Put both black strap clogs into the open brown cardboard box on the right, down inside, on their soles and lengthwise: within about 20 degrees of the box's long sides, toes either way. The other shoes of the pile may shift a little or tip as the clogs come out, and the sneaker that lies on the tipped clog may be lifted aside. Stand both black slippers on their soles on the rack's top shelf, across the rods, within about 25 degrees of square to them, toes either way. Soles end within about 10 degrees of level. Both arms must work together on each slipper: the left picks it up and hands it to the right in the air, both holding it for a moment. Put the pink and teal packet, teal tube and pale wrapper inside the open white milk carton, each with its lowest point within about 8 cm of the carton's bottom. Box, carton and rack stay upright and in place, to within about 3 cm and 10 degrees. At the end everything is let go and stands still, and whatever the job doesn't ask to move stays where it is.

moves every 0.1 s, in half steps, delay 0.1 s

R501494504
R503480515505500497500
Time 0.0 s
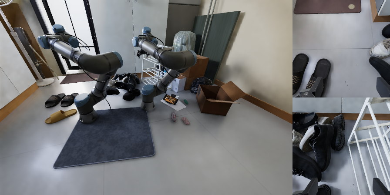C532 R491572571487588546595499530088 L327568520483587546595503530088

R505454530512500493500
R505428547519502488500
R506400561524502485500
R510378572526504484500
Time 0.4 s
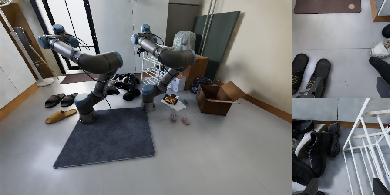C532 R492565575491586551595493529088 L327568520483587546595503530088

R512354581531504481500
R513334585536506478500
R513314585540508477500
R516298582541510475500
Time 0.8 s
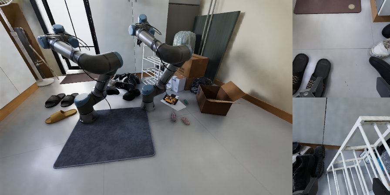C532 R494536591504572569594474522088 L327568520483587546595503530088

R517282576543514475500
R519272566545516476500
R522266553546520478500
R526266537546522478500
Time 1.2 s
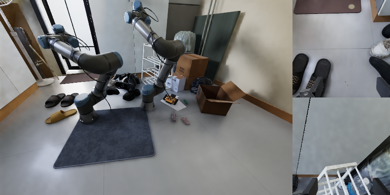C532 R498496604520549585590456504088 L327568520483587546595503530088

R530270520544526480500
R532278503541528481500
R536288486541532485500
R538304470538534486500
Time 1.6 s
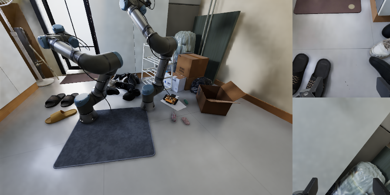C532 R503459608537524590583448480088 L327568520483587546595503530088

R542322454535534490500
R543344440532534493500
R545366433530534495500
R542388426526536496500
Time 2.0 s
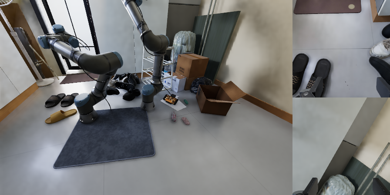C532 R511423599559498581570452448088 L327568520483587546595503530088

R541408423523534499500
R539428423518532500500
R536444424516530502500
R531460431512526503500
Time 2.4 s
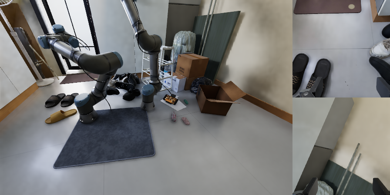C532 R519407585575488565557460428088 L327568520483587546595503530088

R525472440511522505500
R520482449509518504500
R515488462506514501500
R507494477502508500500
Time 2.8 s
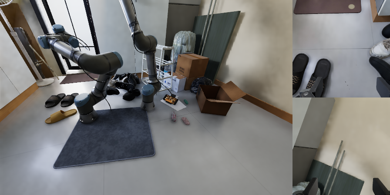C532 R524401574583485554547466418088 L327568520483587546595503530088

R504498491
hold
hold
hold
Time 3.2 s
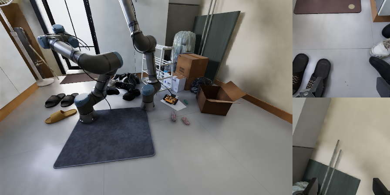C532 R525401572584485551545467417088 L327568520483587546595503530088

hold
R525498479503502505500
R599500423509510521500
R703518345517520541500
R668520373514516534500
